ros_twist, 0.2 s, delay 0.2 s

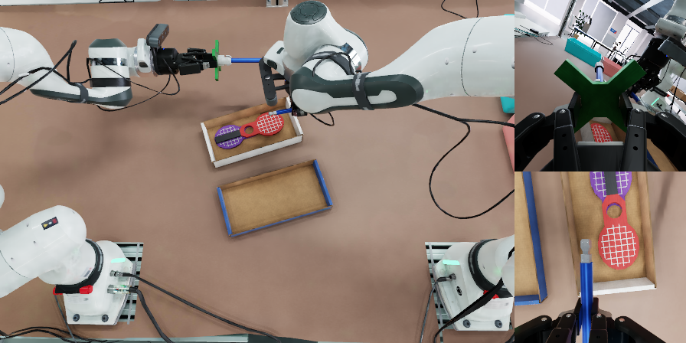R 423 -45 160, -4 3 -100, 99 17 -4, 13. L 567 185 202, -2 -100 1, -86 2 50, 50. Camera -65 22 1036, 33 4 -94, 1 -100 -4

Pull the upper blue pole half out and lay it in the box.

right_twist: {linear: {x: -0.030, y: 0.108, z: -0.079}, angular: {x: -0.02, y: -0.01, z: 0.07}}
right_gripper: {position: 0.000}
left_twist: {linear: {x: -0.004, y: -0.116, z: 0.000}, angular: {x: -0.04, y: 0.00, z: -0.01}}
left_gripper: {position: 0.010}
